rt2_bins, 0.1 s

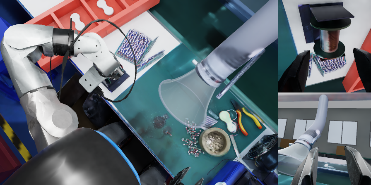R 162 -140 181, 77 20 60, 17 -98 10, 33. L 201 248 108, 12 26 -96, -2 97 26, 56. Camera 105 1 739, 17 19 -97, 74 -67 0

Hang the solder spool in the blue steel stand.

1 128 128 128 128 128 128 150 128 128 128 128 128 128 80
